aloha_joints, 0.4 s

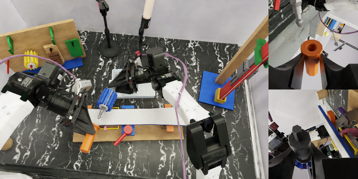R joints 25 123 94 -7 -67 73, 373 60 208, -11 97 -23, -27 -26 -93, 23. L joints -14 88 81 -79 61 -15, 189 98 270, -19 -85 -49, 7 -50 86, 26. Camera 57 -41 893, 41 3 -91, 10 -100 1
[-0.248, 1.528, 1.414, -1.383, 1.059, -0.262, 0.28, 0.435, 2.148, 1.648, -0.128, -1.164, 1.278, 0.25]

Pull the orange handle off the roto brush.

[-0.257, 1.538, 1.396, -1.369, 1.056, -0.279, 0.00, 0.441, 2.150, 1.654, -0.125, -1.206, 1.286, 0.00]
